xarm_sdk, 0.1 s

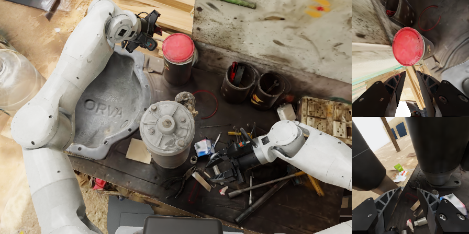R 225 -90 147, -35 79 -50, 92 17 -36, 40. L 646 114 235, 37 -38 -85, -59 60 -53, 25. Camera 94 14 1060, 32 2 -95, 6 -100 0
right.set_servo_cartesian([224.9, -90.4, 146.7, -144.6, -51.8, 71.6])
right.set_gripper_position(428)
left.set_servo_cartesian([645.9, 113.6, 235.1, -147.8, -0.3, -135.7])
left.set_gripper_position(263)

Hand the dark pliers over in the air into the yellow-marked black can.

right.set_servo_cartesian([185.8, -70.4, 203.1, -126.1, -62.4, 56.5])
right.set_gripper_position(424)
left.set_servo_cartesian([645.8, 113.9, 234.9, -147.8, -0.3, -135.8])
left.set_gripper_position(278)
